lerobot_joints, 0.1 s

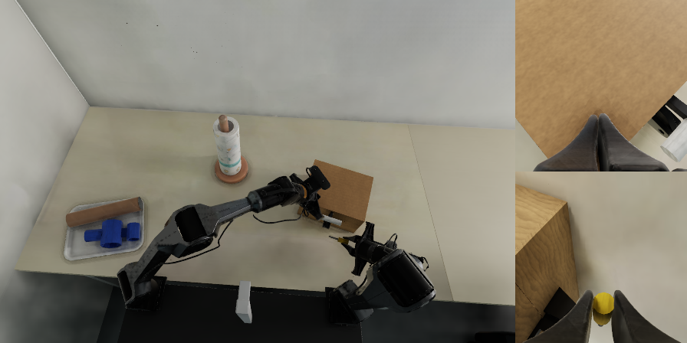R joints -54 87 -18 55 53 -3, 186 -323 62, 46 46 -76, -89 25 -39, 14. L joints -59 130 -110 -1 38 1, 306 -207 135, 30 -51 -81, -86 -52 0, 0. Camera -97 -41 1021, 48 2 -88, 6 -100 1
{"right_j1.pos": -54.2, "right_j2.pos": 86.8, "right_j3.pos": -18.3, "right_j4.pos": 54.6, "right_j5.pos": 52.6, "right_j6.pos": -2.6, "right_grip.pos": 14, "left_j1.pos": -59.4, "left_j2.pos": 129.6, "left_j3.pos": -109.7, "left_j4.pos": -1.4, "left_j5.pos": 38.1, "left_j6.pos": 1.2, "left_grip.pos": 0}

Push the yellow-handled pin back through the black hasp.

{"right_j1.pos": -55.4, "right_j2.pos": 90.3, "right_j3.pos": -19.4, "right_j4.pos": 60.1, "right_j5.pos": 53.7, "right_j6.pos": -11.0, "right_grip.pos": 0, "left_j1.pos": -59.6, "left_j2.pos": 129.6, "left_j3.pos": -108.8, "left_j4.pos": -1.2, "left_j5.pos": 38.0, "left_j6.pos": 0.8, "left_grip.pos": 0}
